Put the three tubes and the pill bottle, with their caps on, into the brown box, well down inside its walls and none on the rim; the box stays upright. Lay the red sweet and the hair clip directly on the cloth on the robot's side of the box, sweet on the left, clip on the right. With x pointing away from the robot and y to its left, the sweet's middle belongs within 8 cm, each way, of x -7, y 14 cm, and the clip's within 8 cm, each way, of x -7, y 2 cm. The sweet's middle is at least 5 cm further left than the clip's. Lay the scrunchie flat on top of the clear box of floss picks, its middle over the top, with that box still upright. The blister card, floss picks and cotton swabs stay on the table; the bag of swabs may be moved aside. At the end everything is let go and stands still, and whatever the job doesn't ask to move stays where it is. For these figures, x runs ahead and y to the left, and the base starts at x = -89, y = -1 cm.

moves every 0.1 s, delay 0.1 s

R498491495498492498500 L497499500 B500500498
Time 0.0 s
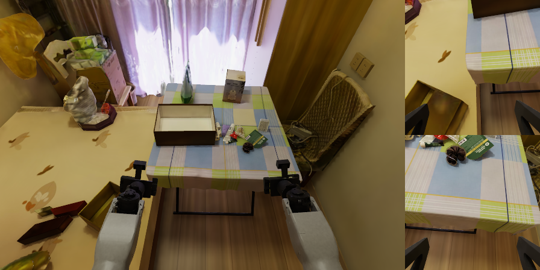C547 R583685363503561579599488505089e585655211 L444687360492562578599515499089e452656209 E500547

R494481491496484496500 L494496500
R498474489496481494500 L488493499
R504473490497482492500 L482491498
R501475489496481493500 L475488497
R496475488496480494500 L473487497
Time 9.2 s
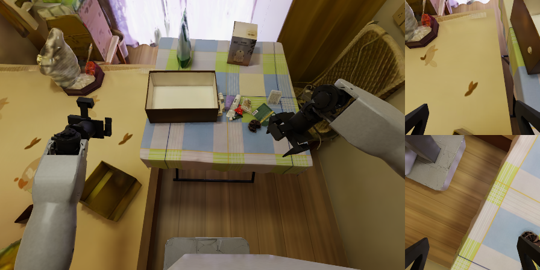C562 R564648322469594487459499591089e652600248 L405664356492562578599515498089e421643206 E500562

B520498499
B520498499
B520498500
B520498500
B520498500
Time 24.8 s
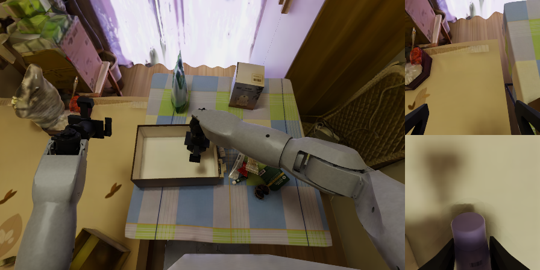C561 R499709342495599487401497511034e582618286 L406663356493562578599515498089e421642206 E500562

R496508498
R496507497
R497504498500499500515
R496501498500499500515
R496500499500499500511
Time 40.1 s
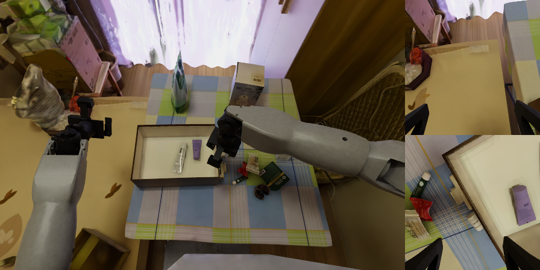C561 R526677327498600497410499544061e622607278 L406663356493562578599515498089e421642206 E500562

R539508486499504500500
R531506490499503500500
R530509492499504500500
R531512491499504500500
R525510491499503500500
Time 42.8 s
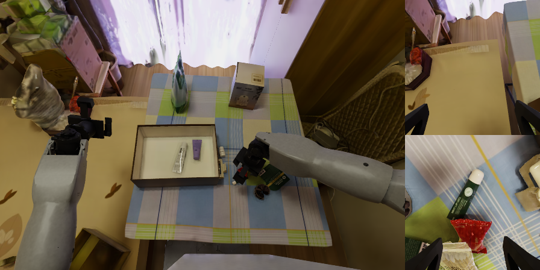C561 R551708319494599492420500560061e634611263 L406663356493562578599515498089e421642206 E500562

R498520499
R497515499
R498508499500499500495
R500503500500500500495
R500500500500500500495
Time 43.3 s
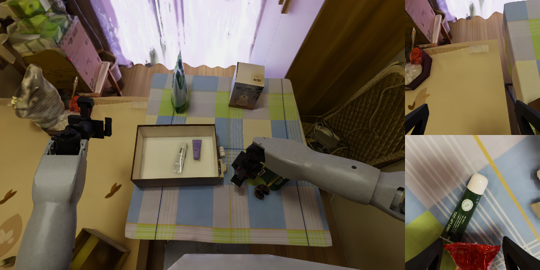C561 R550713319493599491420500560056e631614263 L406663356493562578599515498089e421642206 E500562

R500500500500500500495
R500500500500500500495
R500500500500500500495
R500500500500500500495
R500500500500500500495
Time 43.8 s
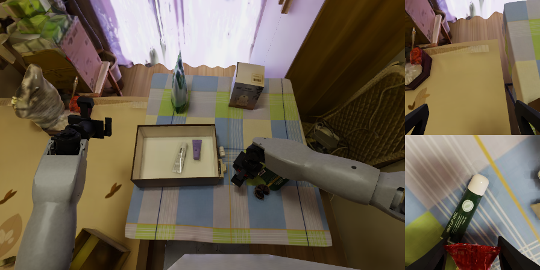C561 R550713319493599491420500560048e631614263 L406663356493562578599515498089e421642206 E500562

R500500500500500500495
R500500500500500500495
R500500500500500500495
R500500500500500500495
R500500500500500500495
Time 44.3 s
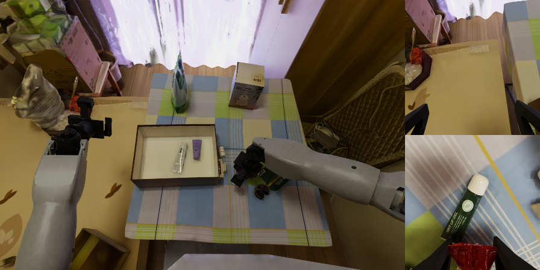C561 R550713319493599491420500560040e631614263 L406663356493562578599515498089e421642206 E500562

R500500500500500500495
R500500500500500500495
R500500500500500500495
R491496499500500500508
R481491499
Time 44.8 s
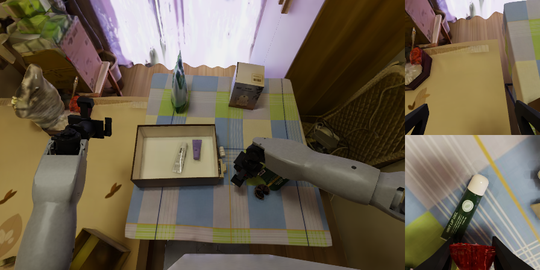C561 R549713319493599491420499560039e631614263 L406663356493562578599515498089e421642206 E500562

R478484499
R480478498
R490462500
R498448504
R503462506
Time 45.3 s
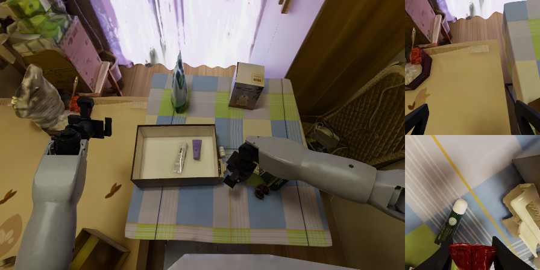C561 R540700316492599490419500558039e630614265 L406663356493562578599515498089e421642206 E500562

R507485507
R506500502
R503503496
R503502498
R502500501
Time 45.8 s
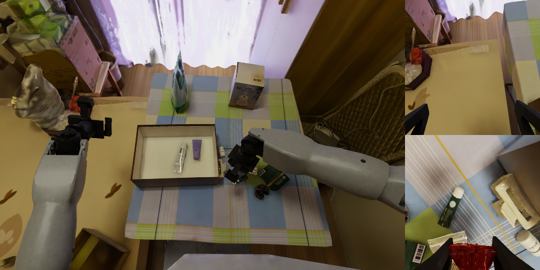C561 R541696318492599491419499559039e632611266 L406663356493562578599515498089e421642206 E500562

R502499501
hold
hold
hold
hold
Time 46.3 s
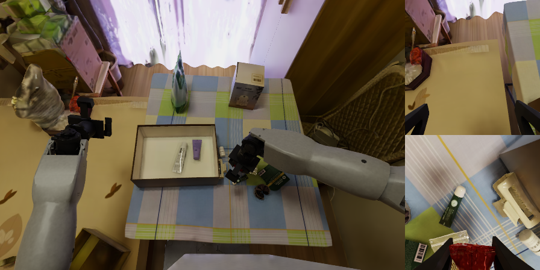C561 R542695318493599491419500559039e633610266 L406663356493562578599515498089e421642206 E500562

hold
R491480495
R482460490
R474453486
R472455490
R471469487
R468479483
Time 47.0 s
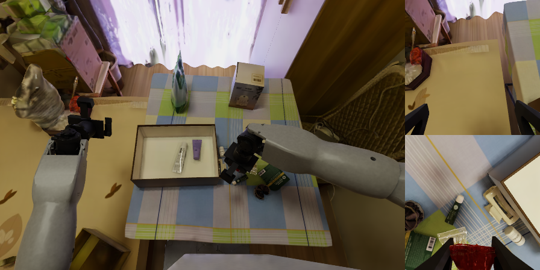C561 R532677312493599492420500560038e631609269 L406663356493562578599515498089e421642206 E500562

R470486484
R469491482
R467496481
R463497479
R472497484
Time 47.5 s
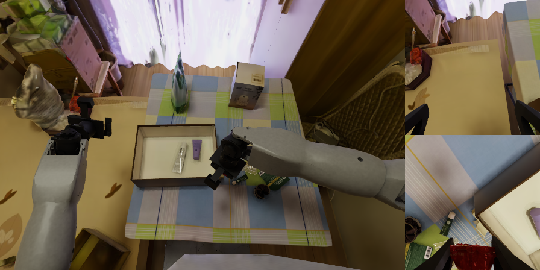C561 R518675304493599492420499560038e624612272 L406663356493562578599515498089e421642206 E500562

R473498484e482502512
R470500483e479502514
R466500481
R459496483
R460499481
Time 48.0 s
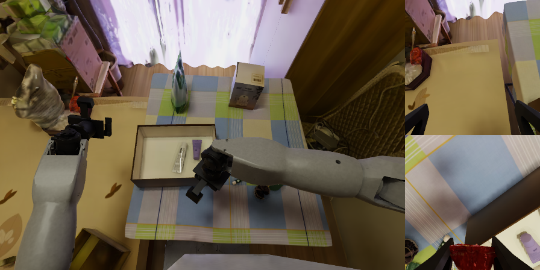C561 R506675297493599491420499560038e615615276 L406663356493562578599515498089e421642206 E500562

R463501478
R464505479e469505512
R464509479e469505510
R469509482
R471511488
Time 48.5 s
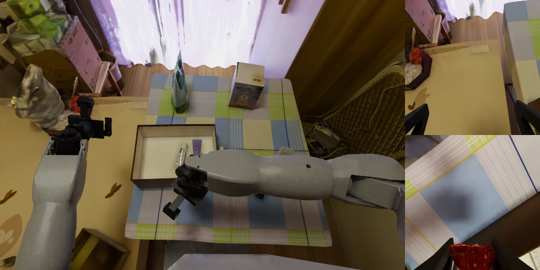C561 R491679286494599490419501559038e602619279 L406663356493562578599515498089e421642206 E500562

R474521487499500501500
R481521488
R485526487
R487530491
R487531493
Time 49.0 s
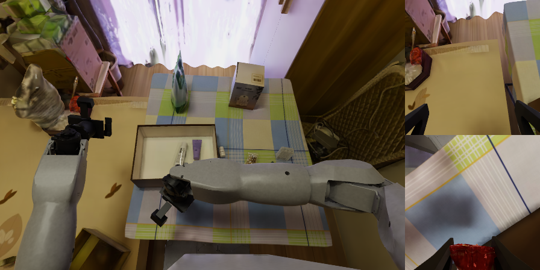C561 R483689283493599490420500560038e594625276 L406663356493562578599515498089e421642206 E500562

R489533492
R490533491e485519479
R490531493e486519477
R492522491
R494518492
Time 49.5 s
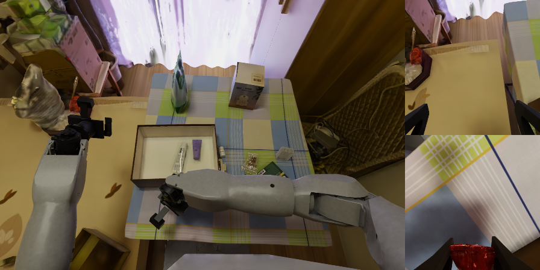C561 R480706280494599490420501560038e588631269 L406663356493562578599515498089e421642206 E500562

R496515498
R495512500
R497511499e494508489
R496509498e494508488
R496507495
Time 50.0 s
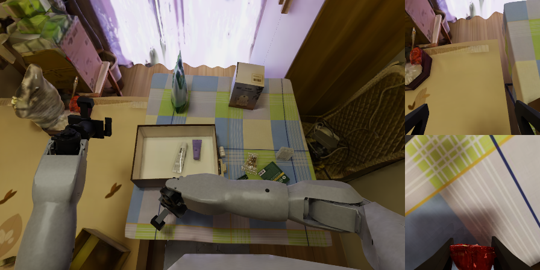C561 R479711282493599492420499561038e587633266 L406663356493562578599515498089e421642206 E500562

R496506494
R497506498
R497507498
R497506498
R496503498500499500525
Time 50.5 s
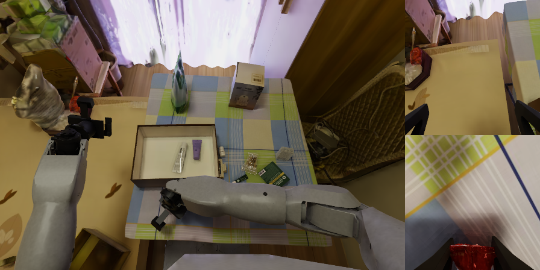C561 R479714281493599491420500560042e586635264 L406663356493562578599515498089e421642206 E500562

R497502498500499500525e496504494
R497500498500499500516e497503495
R497500496
R498500497
R497499498
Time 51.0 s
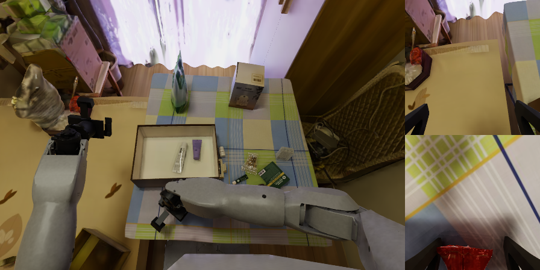C561 R479715281493599491420500560062e585636263 L406663356493562578599515498089e421642206 E500562

R498499499
hold
hold
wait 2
R502481501
R504461502
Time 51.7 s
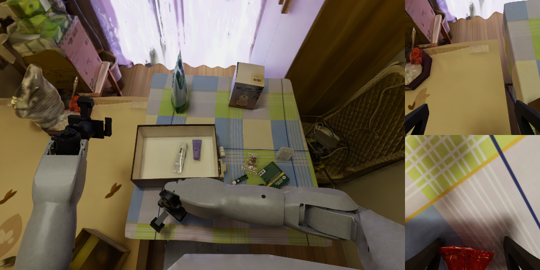C561 R478711279494599489419502559062e587634264 L406663356493562578599515498089e421642206 E500562

R513452508
R524456519
R535462521
R539465519
R537466518
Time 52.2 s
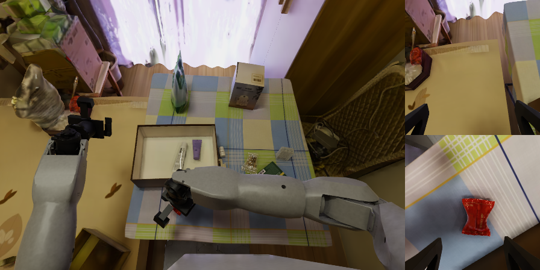C561 R489690285493599490419501559062e599628269 L406663356493562578599515498089e421642206 E500562

R535466517
R535474518501502501495
R536481518500503501495e536478507
R529490513499503500495e527480507
R530494515499507501495
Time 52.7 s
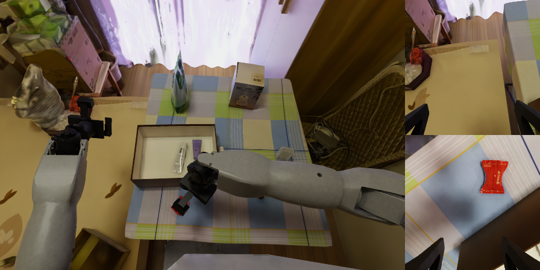C561 R504679291492599488421501562056e613621270 L406663356493562578599515498089e421642206 E500562

R531495519499511504495
R528498513497510503495
R535506509496510502495
R534508511496511503495
R532507513497510503495
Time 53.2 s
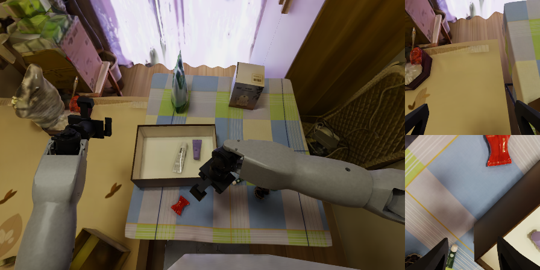C561 R516678298482597487433498574046e626616265 L406663356493562578599515498089e421642206 E500562

R536509513497510502495
R536510514497510503495
R538511514497510503495
R528509509498507501495
R527509509498507501495
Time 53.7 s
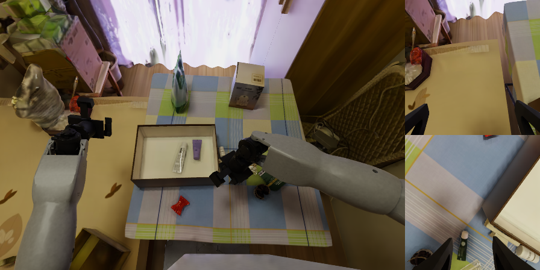C561 R532682305476596485445499583037e636613257 L406663356493562578599515498089e421642206 E500562

R528510512498509503500
R534512514497510504500
R529511508498507501500
R522514505498506500500
R514516505498507502500
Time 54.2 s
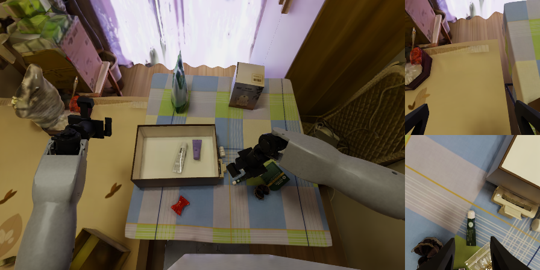C561 R542686309470594485455499590035e641612252 L406663356493562578599515498089e421642206 E500562

R506521503498505502500
R505524501
R500520499
R497514499
R498511499
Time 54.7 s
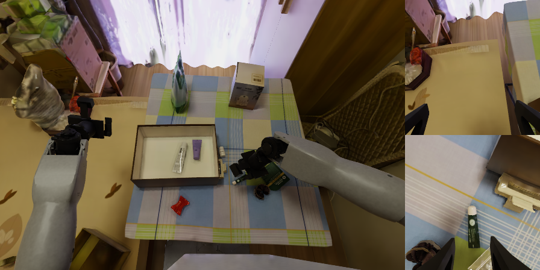C561 R544695310468594485459501591035e640614250 L406663356493562578599515498089e421642206 E500562

R499510500
R501510500
R500509499
R499509500
R499509500
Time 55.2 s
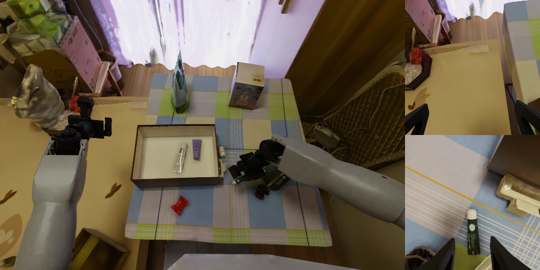C561 R544699310468594485459500591035e639615250 L406663356493562578599515498089e421642206 E500562

R499507500
R500504499
R500502499
hold
hold
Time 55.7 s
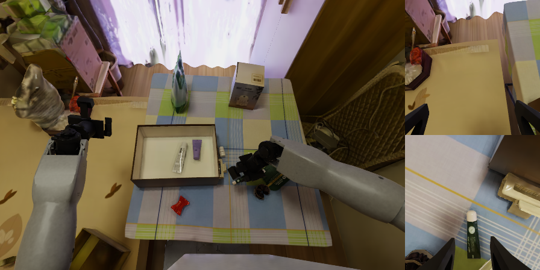C561 R543700310468594485459500591035e637616250 L406663356493562578599515498089e421642206 E500562

R501514500501499500500
R502527500501498500500
R501532499
R499528497
R498520499
R499515500
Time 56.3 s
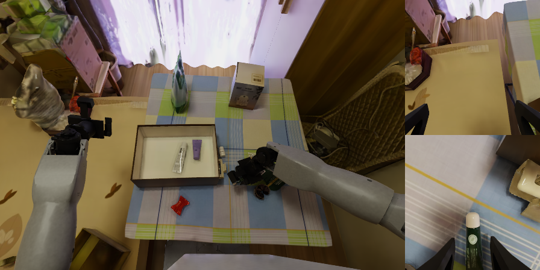C561 R544713310468594485457500590035e634619249 L406663356493562578599515498089e421642206 E500562

R499508501500500500495
R500503500500500500495
R499500500500500500492
R499500500500500500492
R499500500500500500492
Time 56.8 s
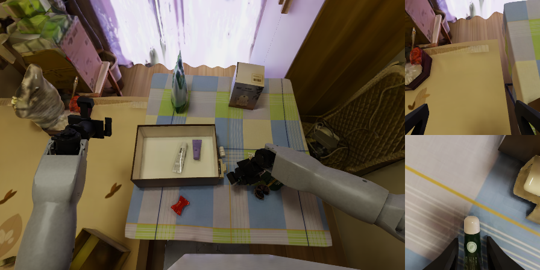C561 R544714310468594485457500590024e633620249 L406663356493562578599515498089e421642206 E500562

R499500501500500500492
R499500500500500500492
R500500500500500500492
R501500500500500500493
R501500500500500500495
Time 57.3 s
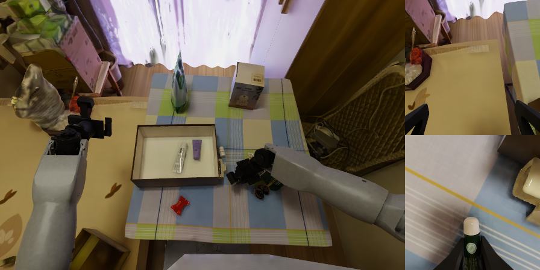C561 R544714310468594485457500590016e633620249 L406663356493562578599515498089e421642206 E500562

R500500501500500500495
R500486500500500500506
R501471500
R500456500
R504448504
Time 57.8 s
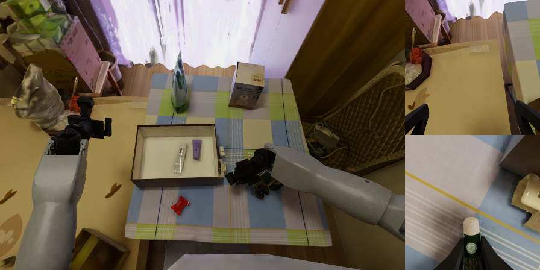C561 R542707308468593484456500590016e635618249 L406663356493562578599515498089e421642206 E500562

R506465506
R504486504
R504500501
R502503497
R501501499
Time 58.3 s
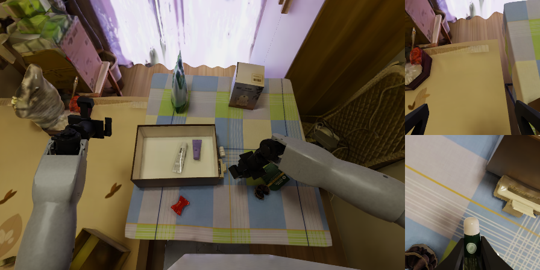C561 R543697310468594486456499590016e639614250 L406663356493562578599515498089e421642206 E500562

hold
hold
R488482504500502500500
R475463507500503500500
R464451508501502501500
R457444515502502502500
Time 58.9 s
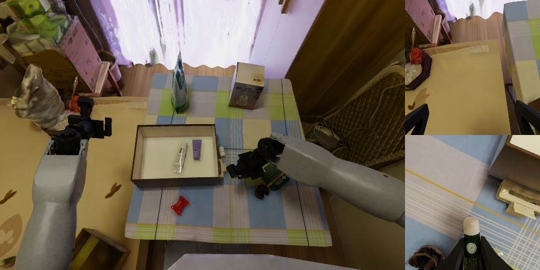C561 R538688311469594485460501592016e637614253 L406663356493562578599515498089e421642206 E500562

R456452514501502501500
R455461513501502501500
R455473512501503501500
R457482510501504501500
R469490508501503501500
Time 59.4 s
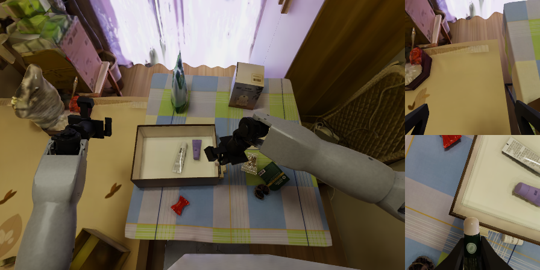C561 R518671317467594489466500594016e627616263 L406663356493562578599515498089e421642206 E500562

R471502507500503501500
R468510508500504500500
R476510507
R474514503e475515500
R477522504e474517496
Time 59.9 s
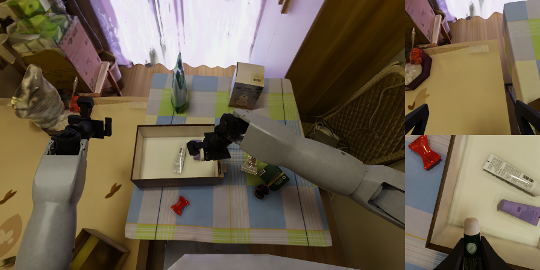C561 R506674320467594490470499595016e615621268 L406663356493562578599515498089e421642206 E500562

R479529505500501501500
R479532499
R481533500499501501500
R482534502
R487523501
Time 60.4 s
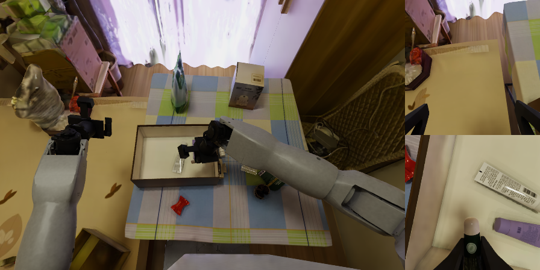C561 R499690323466594491473500596016e605628266 L406663356493562578599515498089e421642206 E500562

R488524500
R487526502501500500500
R487529503
R489520498
R492517497
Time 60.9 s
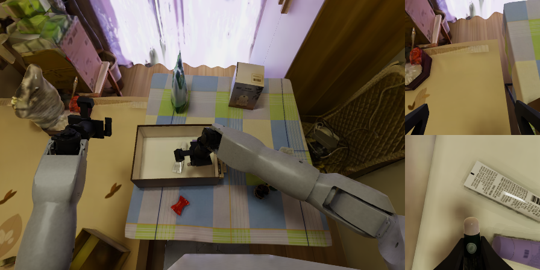C561 R495703324467594491473500596016e598631265 L406663356493562578599515498089e421642206 E500562

R495515500
R496514501
R497511500
R497509500
R497506499
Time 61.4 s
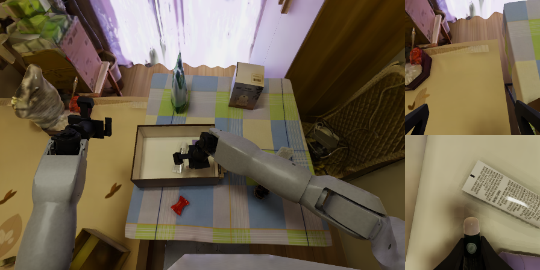C561 R494708324467594491473500596016e595633264 L406663356493562578599515498089e421642206 E500562

R497506499
R497506499
R498507500
R498507499
R497504499500500500515
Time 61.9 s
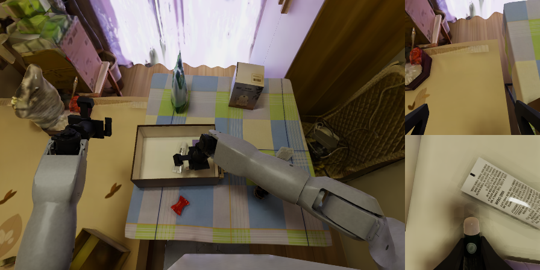C561 R494712324467594491474500596018e594633263 L406663356493562578599515498089e421642206 E500562

R497501499500500501515
R497499500500500501511
R498500500
hold
R498499500
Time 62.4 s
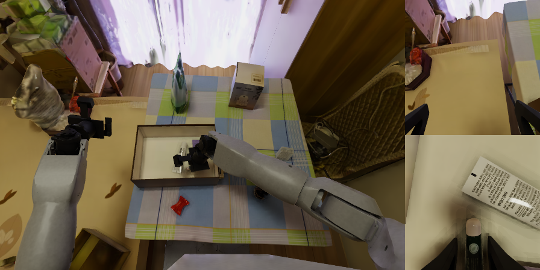C561 R493712324467594491473500596030e594633263 L406663356493562578599515498089e421642206 E500562

R498499500
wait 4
R502478500
R505457500
R514445501
R527446508
R535453508
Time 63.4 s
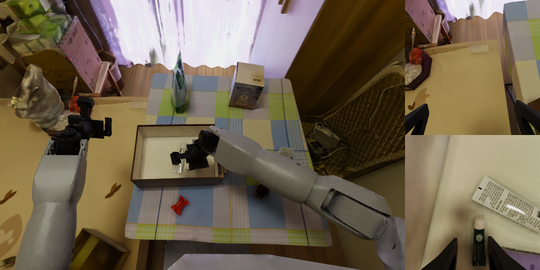C561 R494694322465593491472499596030e601631264 L406663356493562578599515498089e421642206 E500562

R536460505
R535468503500503502515
R536475502499506505515
R540489500497509509509
R543500497497511512500
